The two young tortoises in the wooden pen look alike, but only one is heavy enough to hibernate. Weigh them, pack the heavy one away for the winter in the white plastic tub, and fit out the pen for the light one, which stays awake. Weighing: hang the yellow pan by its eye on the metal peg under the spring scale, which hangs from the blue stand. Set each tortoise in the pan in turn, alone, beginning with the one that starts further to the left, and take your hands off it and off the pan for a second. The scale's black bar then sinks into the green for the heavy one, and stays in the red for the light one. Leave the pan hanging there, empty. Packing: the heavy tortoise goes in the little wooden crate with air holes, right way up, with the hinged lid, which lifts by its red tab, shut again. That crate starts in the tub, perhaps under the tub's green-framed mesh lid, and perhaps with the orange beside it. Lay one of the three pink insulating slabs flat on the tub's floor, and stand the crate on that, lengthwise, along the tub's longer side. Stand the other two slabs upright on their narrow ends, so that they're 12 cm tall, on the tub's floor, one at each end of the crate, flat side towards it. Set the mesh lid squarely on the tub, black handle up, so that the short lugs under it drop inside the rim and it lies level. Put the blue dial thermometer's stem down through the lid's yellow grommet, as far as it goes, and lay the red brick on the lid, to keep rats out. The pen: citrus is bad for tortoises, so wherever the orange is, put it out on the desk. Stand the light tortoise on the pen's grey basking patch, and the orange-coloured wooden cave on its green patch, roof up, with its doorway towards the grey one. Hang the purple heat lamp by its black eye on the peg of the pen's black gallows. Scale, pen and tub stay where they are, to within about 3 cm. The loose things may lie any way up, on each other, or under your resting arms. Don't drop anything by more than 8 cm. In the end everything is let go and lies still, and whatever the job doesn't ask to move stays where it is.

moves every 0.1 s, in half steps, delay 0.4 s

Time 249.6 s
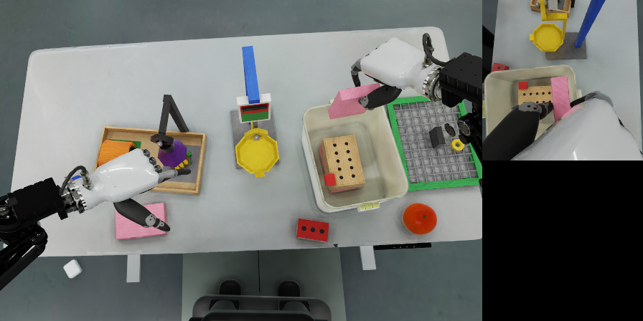C573 R551663328461592502493495600021e610627247 L460678282558581486536490593091e381616222

R496532500
R498524500
R500524500
R500528500
R500532500
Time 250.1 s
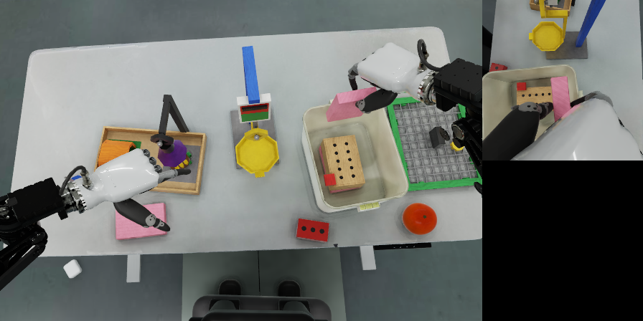C573 R551668328461592502493495600021e610628247 L460678282558581486536490593091e381616222

R500532500
R500528500
R502528500
R502530500
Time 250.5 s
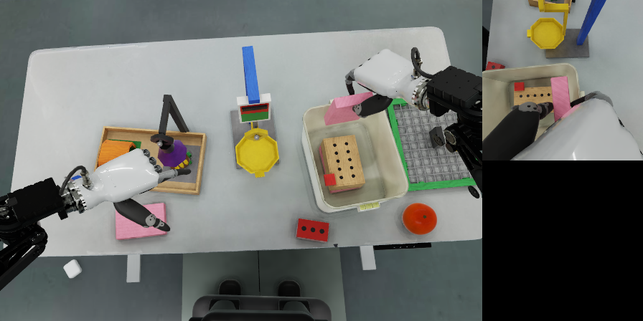C573 R550673328461592502493495600021e610630247 L460678282558581486536490593091e381616222

R500532500
R500532500
R500528500
R502528500
